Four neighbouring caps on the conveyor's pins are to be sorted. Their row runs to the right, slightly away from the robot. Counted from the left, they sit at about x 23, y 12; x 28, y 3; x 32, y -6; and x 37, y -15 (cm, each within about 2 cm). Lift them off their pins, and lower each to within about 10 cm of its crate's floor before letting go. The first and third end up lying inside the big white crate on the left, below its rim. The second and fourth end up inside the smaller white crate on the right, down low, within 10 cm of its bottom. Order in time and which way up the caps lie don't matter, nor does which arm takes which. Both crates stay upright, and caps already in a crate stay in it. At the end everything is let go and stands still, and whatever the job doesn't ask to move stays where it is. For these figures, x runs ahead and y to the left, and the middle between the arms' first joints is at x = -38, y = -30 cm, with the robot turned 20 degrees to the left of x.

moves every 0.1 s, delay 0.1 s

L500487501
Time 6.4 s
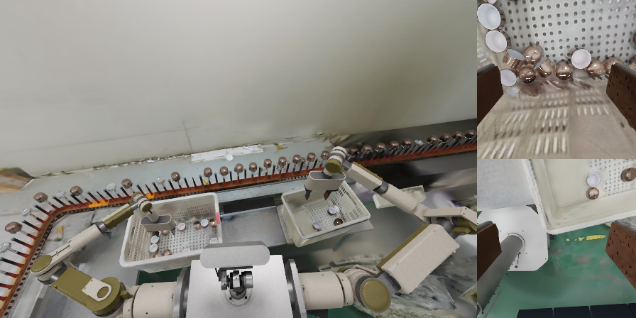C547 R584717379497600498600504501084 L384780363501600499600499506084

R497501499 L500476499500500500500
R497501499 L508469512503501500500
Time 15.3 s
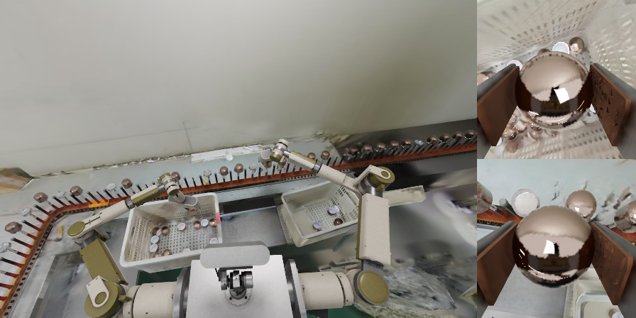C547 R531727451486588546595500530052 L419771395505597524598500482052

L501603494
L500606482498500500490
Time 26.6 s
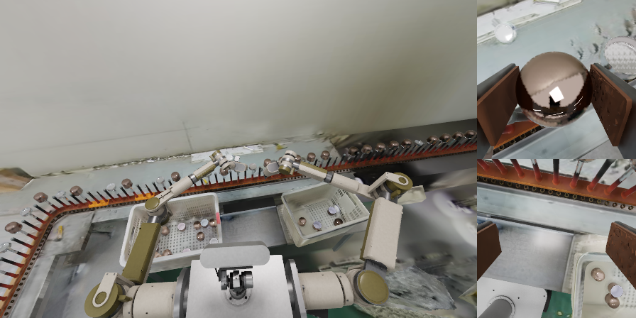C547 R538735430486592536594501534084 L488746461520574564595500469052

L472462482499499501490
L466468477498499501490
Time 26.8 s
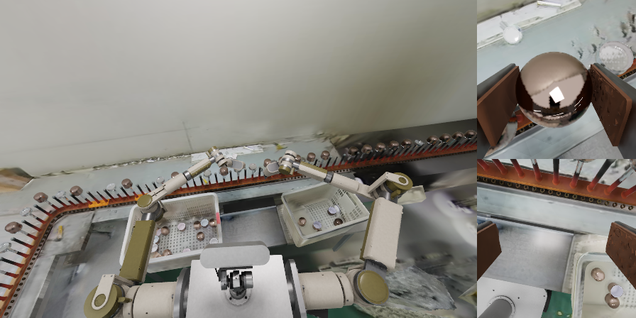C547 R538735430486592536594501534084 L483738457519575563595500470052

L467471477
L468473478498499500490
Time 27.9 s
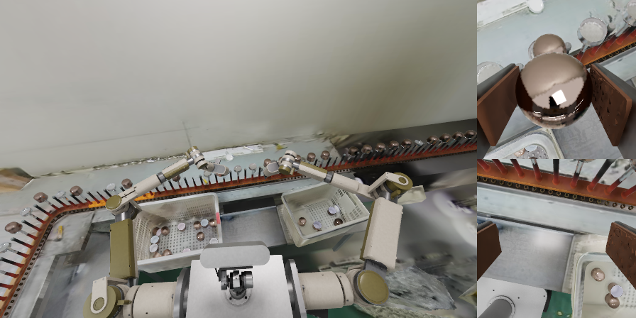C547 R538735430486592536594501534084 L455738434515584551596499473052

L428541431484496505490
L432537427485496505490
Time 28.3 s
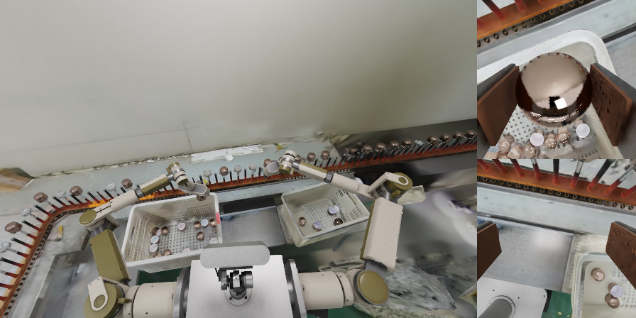C547 R538735430486592536594501534084 L428754402507595531598500478052

L473511465494499502490
L490504487
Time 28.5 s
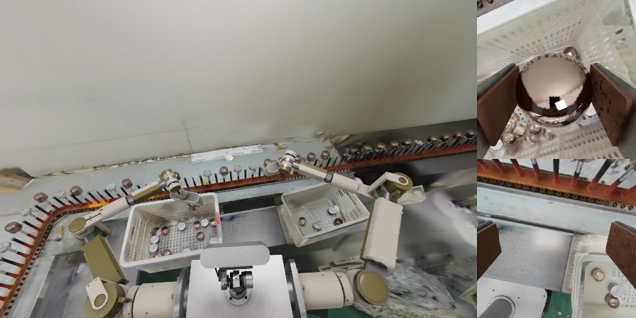C547 R538735430486592536594501534084 L422757393506596526598500479052

L498501498
hold
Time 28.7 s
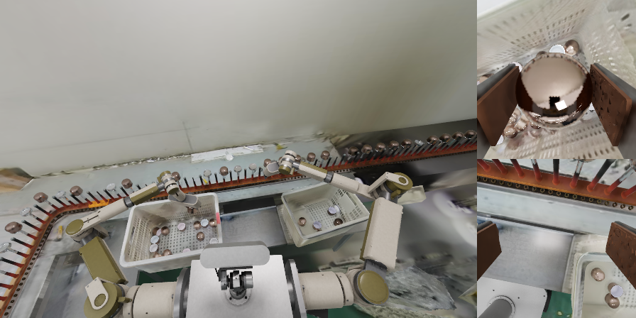C547 R538735430486592536594501534084 L422757393506596526598500479052

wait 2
L498507502499499499490
L493527505
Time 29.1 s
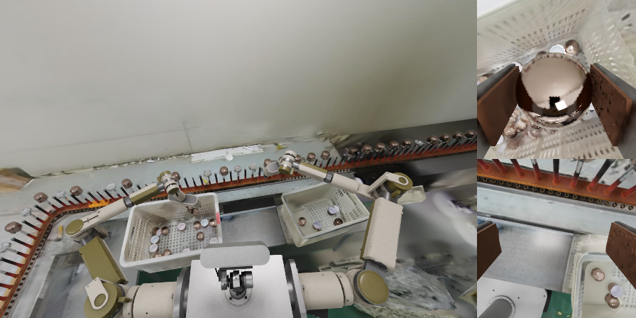C547 R538735430486592536594501534084 L422758393506597525598499479052

L485553507499498498490
L476575503498498498490
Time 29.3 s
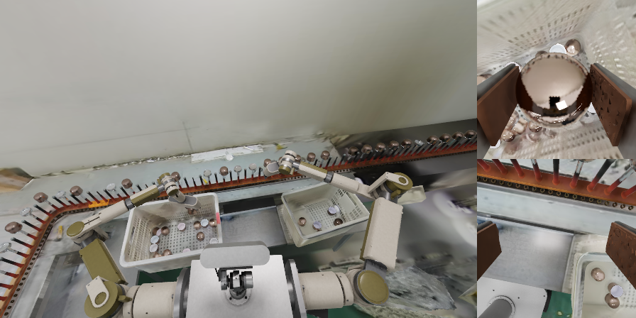C547 R538735430486592536594501534084 L419769395508596525598497480052

L465589495498498500490
L459595485
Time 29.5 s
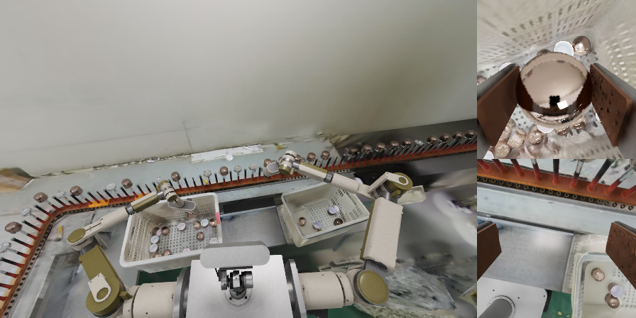C547 R538735430486592536594501534084 L412788395508596525598496482052

L456594474497500502490
L456584467496501503490
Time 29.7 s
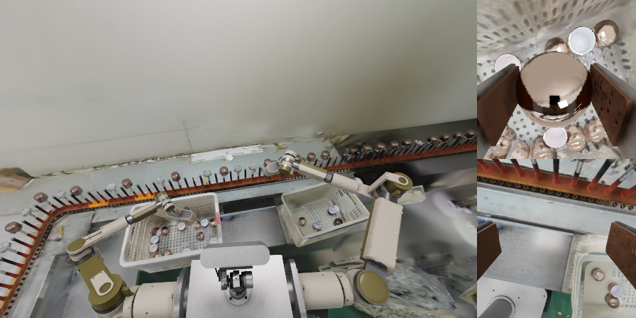C547 R538735430486592536594501534084 L403808390507597524598497481052

L464564469497501503490
L477538478498500503490
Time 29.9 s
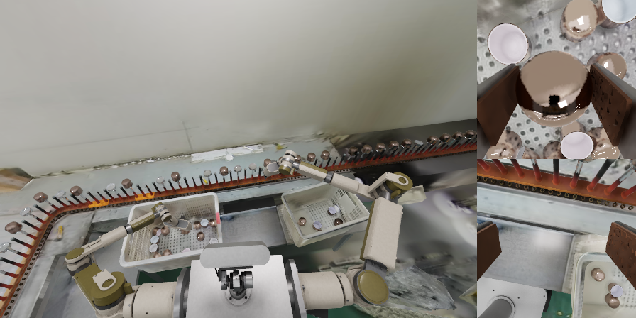C547 R538735430486592536594501534084 L395823383505598521598499481052

L491514490
L499502498
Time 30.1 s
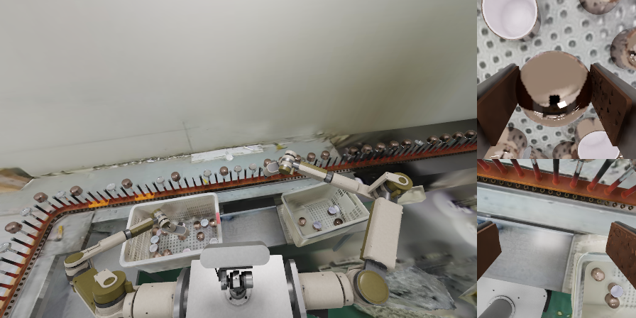C547 R538735430486592536594501534084 L393826381504598521598500481052

hold
hold
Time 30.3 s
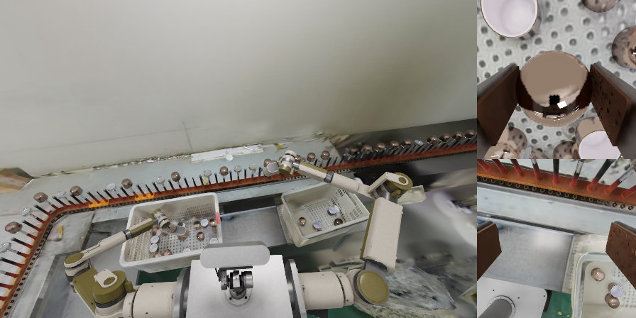C547 R538735430486592536594501534084 L393826381504598521598500481052

hold
R493501505
R475505519504500501500
R451510533508499502500
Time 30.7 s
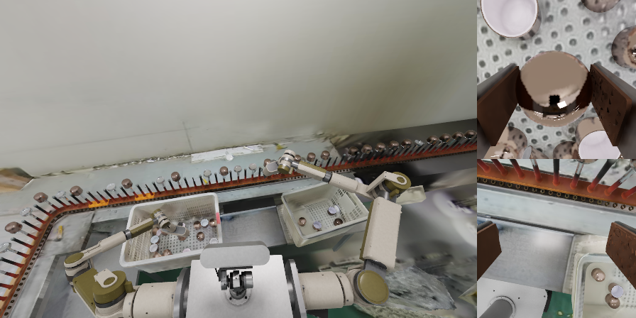C547 R533735434486591539594501533084 L393826381504598521598500481052

R430515539510497502500
R413517537511495503500
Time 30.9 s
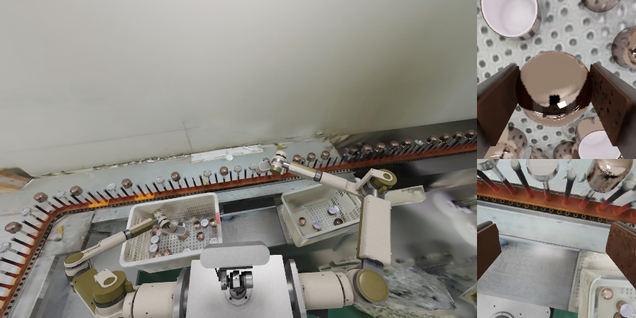C547 R519738442483587546594500535084 L393826381504598521598500481052

R402519529511494504500
R401518518511494504500
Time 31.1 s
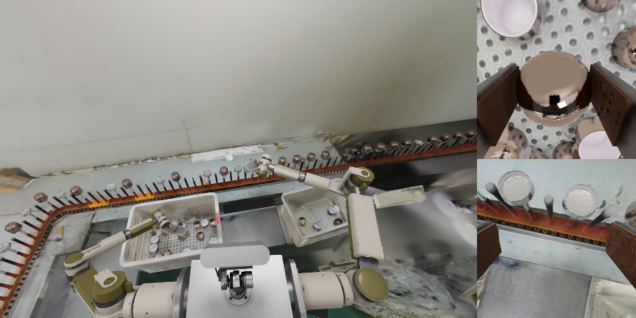C547 R498741449478582553592500538084 L393826381504598521598500481052

R409515507510494503500
R427511500507495503500
